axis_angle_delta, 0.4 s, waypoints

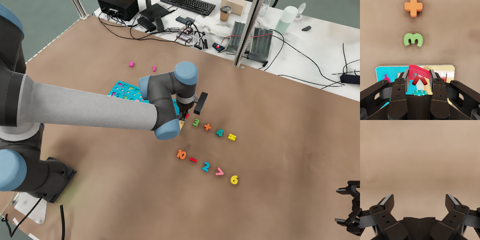R 373 -463 159, 0 1 -100, -100 -1 0, 85. L 502 145 67, 0 0 -100, -100 -5 0, 32. Camera 156 -2 760, 40 20 -89, 44 -90 0

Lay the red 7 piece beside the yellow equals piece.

right position: 0.0 0.0 0.0; gripper: 8.5
left position: 0.9 -16.0 -0.4; rotation: 0.09 0.18 -0.98 0.8; gripper: 0.0
